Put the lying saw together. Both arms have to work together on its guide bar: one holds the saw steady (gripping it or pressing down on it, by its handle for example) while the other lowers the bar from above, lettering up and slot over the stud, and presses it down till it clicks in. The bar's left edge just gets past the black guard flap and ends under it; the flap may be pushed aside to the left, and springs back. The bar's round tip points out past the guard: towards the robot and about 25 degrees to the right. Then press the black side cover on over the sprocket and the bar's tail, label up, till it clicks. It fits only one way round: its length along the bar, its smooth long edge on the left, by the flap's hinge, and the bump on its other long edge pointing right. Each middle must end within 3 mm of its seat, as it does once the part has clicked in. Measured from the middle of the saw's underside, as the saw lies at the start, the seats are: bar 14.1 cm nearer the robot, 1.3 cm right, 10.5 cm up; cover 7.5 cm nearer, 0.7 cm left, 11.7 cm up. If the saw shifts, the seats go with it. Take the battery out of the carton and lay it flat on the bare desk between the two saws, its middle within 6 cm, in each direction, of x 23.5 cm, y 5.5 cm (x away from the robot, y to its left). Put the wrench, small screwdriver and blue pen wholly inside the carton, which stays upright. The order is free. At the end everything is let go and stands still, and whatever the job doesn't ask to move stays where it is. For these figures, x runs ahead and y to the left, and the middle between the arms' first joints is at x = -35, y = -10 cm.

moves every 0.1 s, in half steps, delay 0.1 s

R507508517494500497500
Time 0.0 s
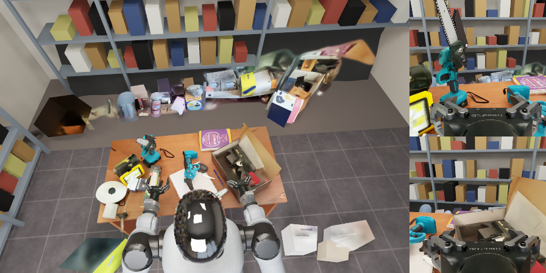C555 R541802397477527594597500523102e579785241 L431804390504528596600500495102e419782225

R515514531488498495500
R524514548481496490484
R527518553475496488484e552532593
R527512559475494488476e561528610
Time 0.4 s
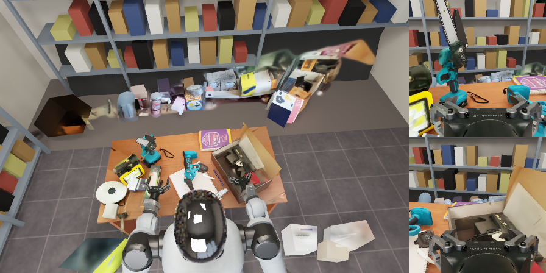C555 R545806406477543587597498526087e590786255 L431804390504528596600500495102e419782225

R527516557473494486484
R527514559471494487478
R531518555470490481485e706356687
R536522551472490479486e650352672
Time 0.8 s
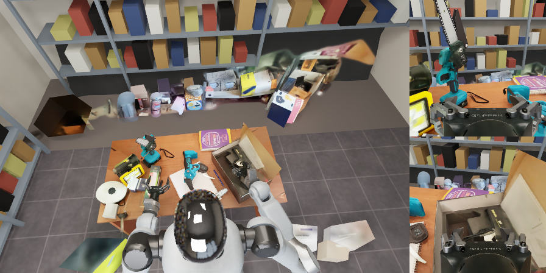C555 R548810417476562575595499531063e613775282 L431804390504528596600500495102e419782225

R540514548477494482493
R527512537483496488500
R516506523491498493500
R514506519494498495500e515458539
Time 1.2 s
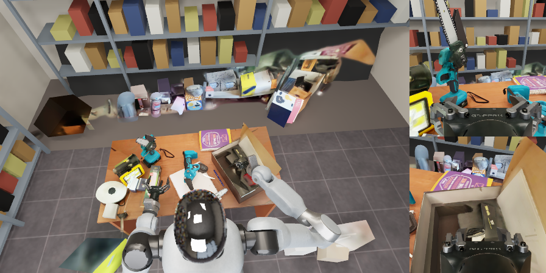C555 R552812423479571567594496534058e627759301 L431804390504528596600500495102e419782225

R511510517492498495500e513462537
R516506520494500495500
R513504517494500497500
R509506513494498497500e508470529
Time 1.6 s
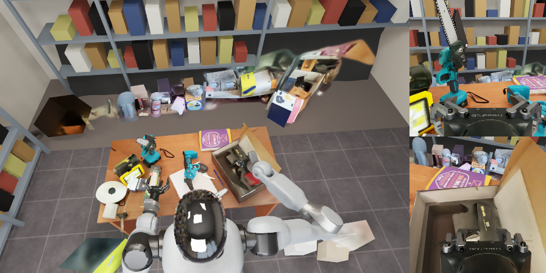C555 R554814426479574564594496535058e628753307 L431804390504528596600500495102e419782225

R511506515494498495500
R511506515
R507504511496500500500
R504502504e505480512
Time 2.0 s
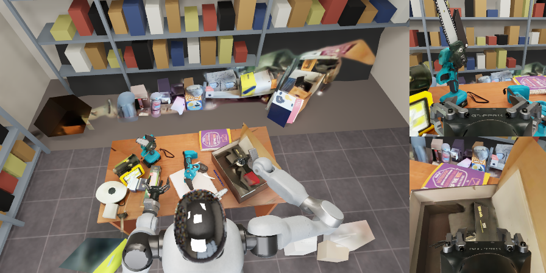C555 R555815428480576562593496536058e629750311 L431804390504528596600500495102e419782225

R504500502e503484508
R504500502
hold
hold
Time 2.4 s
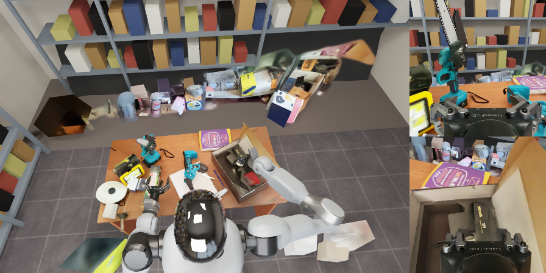C555 R555815429480577561593496536058e629749313 L431804390504528596600500495102e419782225

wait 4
R497514512500498500494
R494528524500498500494
R491538531500498500495
R491540533e485502537
R494532528e491490535
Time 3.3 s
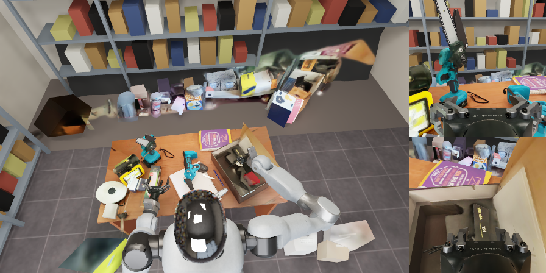C555 R553821434479576561593496537053e627751316 L431804390504528596600500495102e419782225

R498524520
R497512512500500498460
R500506504500500500460
R500500500500500500460e505476512
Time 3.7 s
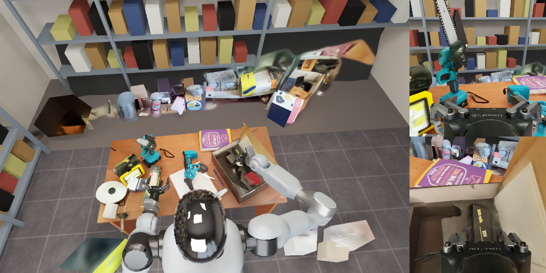C555 R553824436479577561593496537035e626749321 L431804390504528596600500495102e419782225

R502500500500500500466e507470515
R502500500500500498466
R502500500500500498466
R502480498
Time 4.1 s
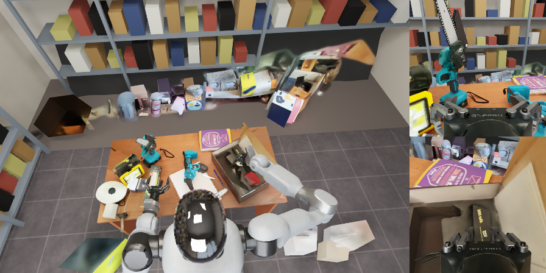C555 R553824436479577561593496537035e627746322 L431804390504528596600500495102e419782225

R502458498e512466501
R500420500e516452497
R500392504
R498424504
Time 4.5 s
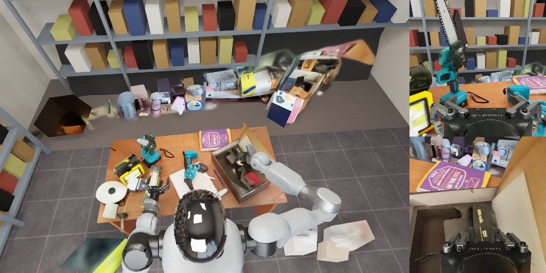C555 R554812435480577560593495537035e628741322 L431804390504528596600500495102e419782225

R495466506
R498494500
R498496500
R500496500
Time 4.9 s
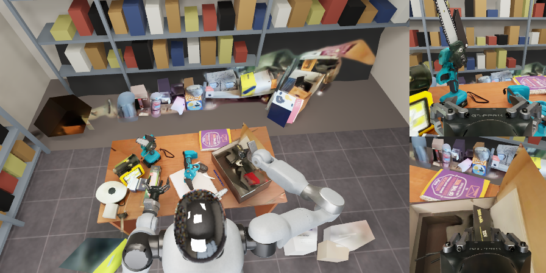C555 R554810435480577561593495537035e629739321 L431804390504528596600500495102e419782225

R500496502
R500496502
R498496502
R498496502
R500496502
R498496502
R498496502
R498496502
R498496502
R498496502
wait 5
R478498498500496500490
R454496496500492500490
R432490496500488500490
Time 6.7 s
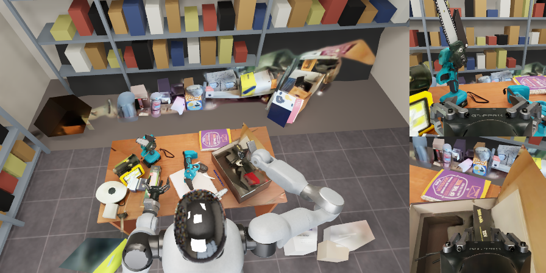C555 R548809435478577560591495540035e628739324 L431804390504528596600500495102e419782225

R428488496500490500490e482492541
R424486495500490500490e480486544
R424484495500490500490
R424486495500490500490
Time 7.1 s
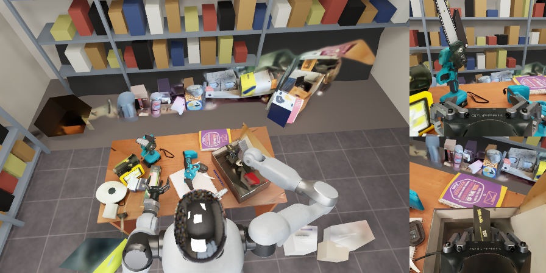C555 R535806434474577558589495545035e624739331 L431804390504528596600500495102e419782225

R426490494500490500490
R424494493500490500490e472488548
R424496495500490500490e469480552
R426498499500490498490
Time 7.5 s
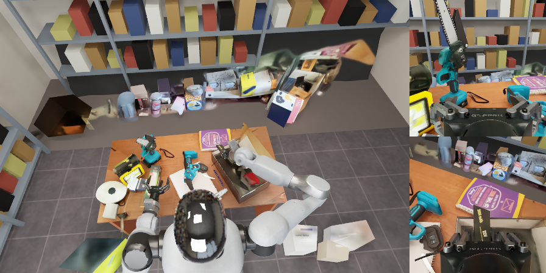C555 R520805433470577556586495552035e618740339 L431804390504528596600500495102e419782225

R428502500500490500490
R428508498500490500490
R430512500500492500490e460486549
R430512502500494500490e455478552
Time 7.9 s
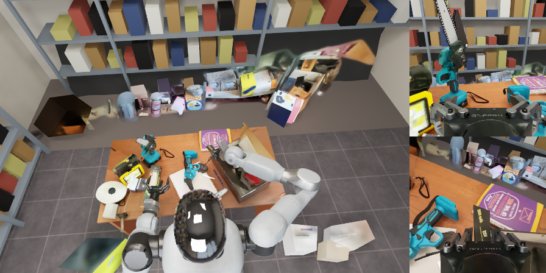C555 R504806432466577554582496557035e611740348 L431804390504528596600500495102e419782225

R434510502500494498490
R432512502500494498490
R430516500500494500490
R430516500500494500490e446484543
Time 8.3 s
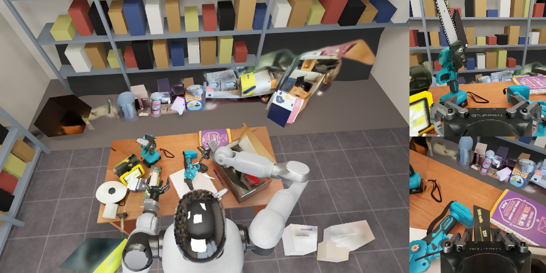C555 R488808431464577552579496561035e600738358 L431804390504528596600500495102e419782225

R432520500e444476545
R431514504502496498490
R432516502500494498490
R432520502
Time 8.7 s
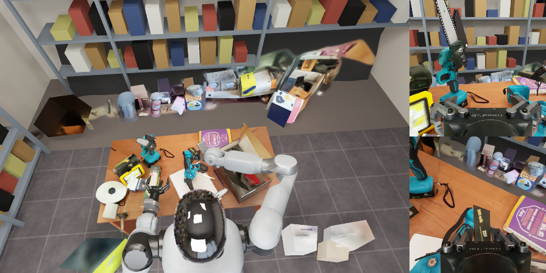C555 R473811431462577551577495564035e588736365 L431804390504528596600500495102e419782225

R432522502500496500490e437486533
R432526500e435480530
R436524502502496498490
R435526504
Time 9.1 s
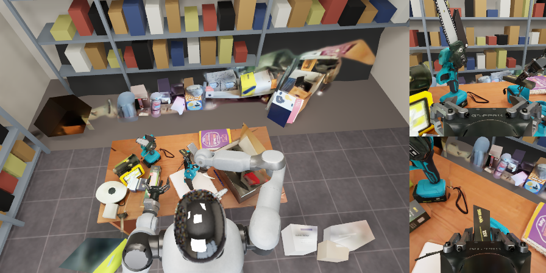C555 R459815430461577550575495566035e575737370 L431804390504528596600500495102e419782225

R436530502500496500490
R438536503e437508512
R442540503500498500490e435508510
R444546501
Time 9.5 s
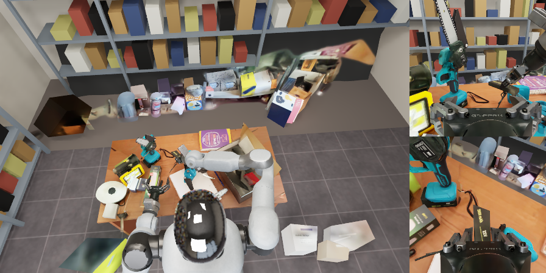C555 R447821430459577549573496568035e565739372 L431804390504528596600500495102e419782225

R447550503500498500490
R458562502500496498490
R465566505
R482568504
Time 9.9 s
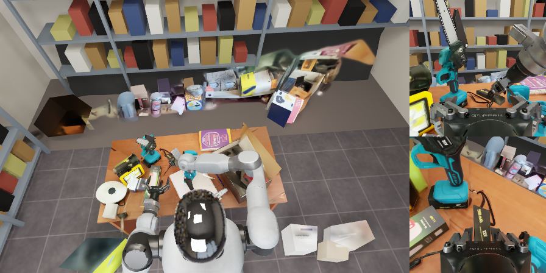C555 R437832430458577549571495570035e553744372 L431804390504528596600500495102e419782225

R490566503
R500554504
R504540502e495534488
R504520504500500500514e503526490
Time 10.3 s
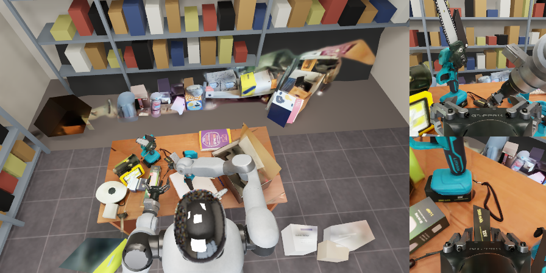C555 R436841430459577549571494570035e549749370 L431804390504528596600500495102e419782225

R502510500498500502514
R504504504500500500512
R508508503
R504488500
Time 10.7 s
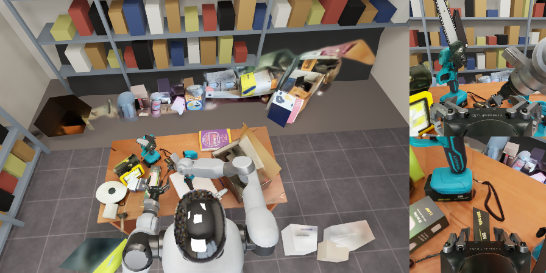C555 R435841430458577548571495570047e550750370 L431804390504528596600500495102e419782225

R502468496
R497438494
R495424492
R491416491
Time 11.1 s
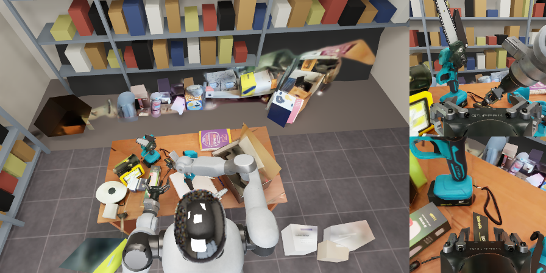C555 R435828429458577549572495570047e551746371 L431804390504528596600500495102e419782225

R491414489
R495450492
R498484498
R506510499
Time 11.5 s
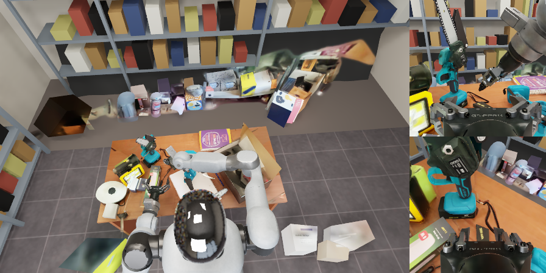C555 R433819428457576549571495570047e553742373 L431804390504528596600500495102e419782225

R508510499
R506510499
R506510499
R506510499
R506510499
R506508499
R504506498
R502504498
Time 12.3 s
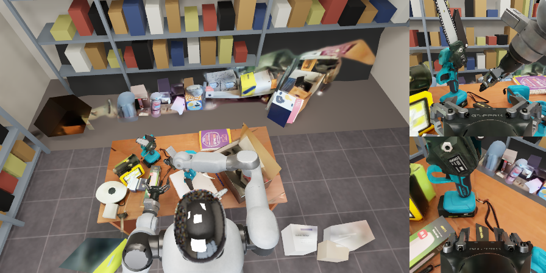C555 R434819428458577549571495570047e553742373 L431804390504528596600500495102e419782225

R502504498
R502504498
hold
hold
hold
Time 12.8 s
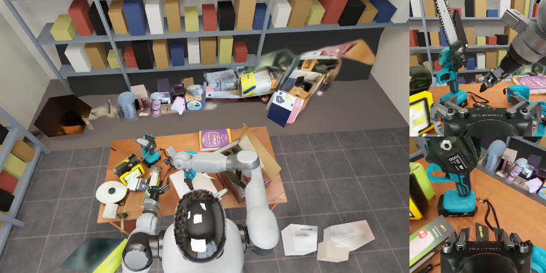C555 R434820428458577548571495570047e554742373 L431804390504528596600500495102e419782225

hold
R515502485500498500500
R533504469500494498500
R546502458498492498500
R548496454498492498500e552472503
R552488456500494498500e554464501
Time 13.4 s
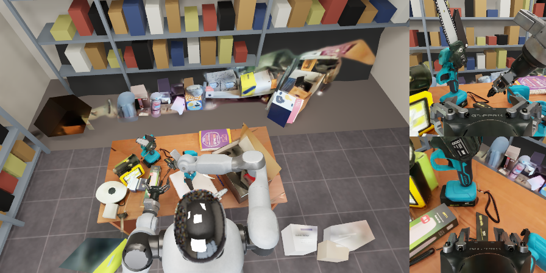C555 R442821420457578545568495573047e562740372 L431804390504528596600500495102e419782225

R554486457502494498500
R554484457500494498495
R554482457500494498495
R554478461500494498494e553458493
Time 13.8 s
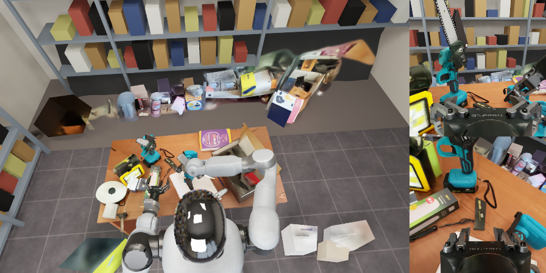C555 R453818412457579544566494575044e574735371 L431804390504528596600500495102e419782225

R556478461500494498500e551450492
R557476467500492498494
R557478467498490498500
R561480469498486496494
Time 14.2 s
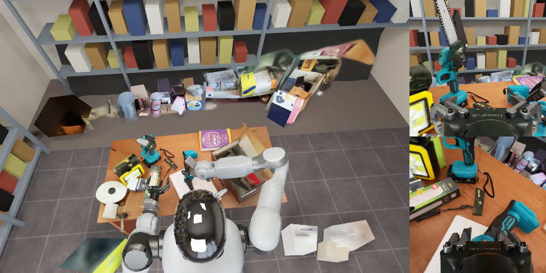C555 R465815404456580541562494578038e585726369 L431804390504528596600500495102e419782225

R561480471498484496500e552438478
R559492467499480494493e544434480
R557500465499476492495
R548518454497474492494
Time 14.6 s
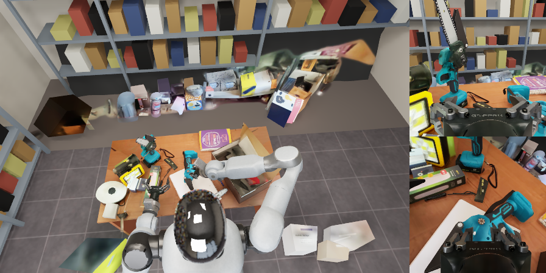C555 R476814397454583533549493587031e594718365 L431804390504528596600500495102e419782225

R538528453499474494500
R527540448497472494500e498466500
R521544450497474494500e485464507
R512524475500484496500
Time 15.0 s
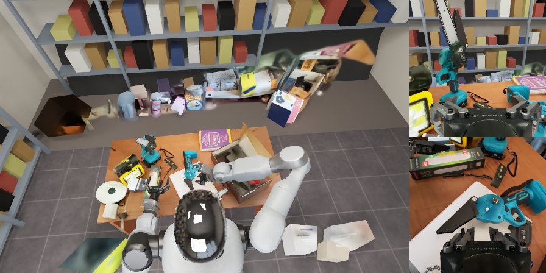C555 R482821386452585522531493595028e597713363 L431804390504528596600500495102e419782225

R508526479500488498500
R502526476500486498500
R505532470498486498500e477488512
R501520484498492500500e477484512
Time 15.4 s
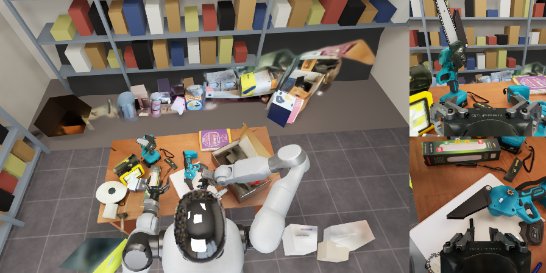C555 R483827380451586516522494597028e595711364 L431804390504528596600500495102e419782225

R500518496500494498500
R496516500
R494518495500496500500
R496516496500496500500
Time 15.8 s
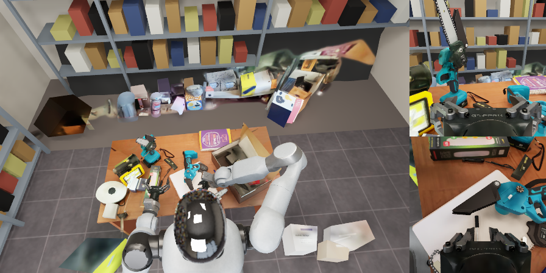C555 R482830378451586515519494598028e592711365 L431804390504528596600500495102e419782225

R496514498500496500500
R496514498500496500500
R496514498500496500500e483498509
R496512500e483496509
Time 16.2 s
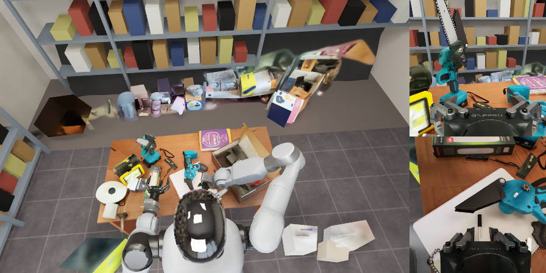C555 R482833377451586513517494598028e591712366 L431804390504528596600500495102e419782225

R498506502
R499500506
R500498504
R497498506
R498498504
R497498506
R497498506
R498498504
R498498504
R498498504
R498498504
R498498504
R498498504
R500498504
hold
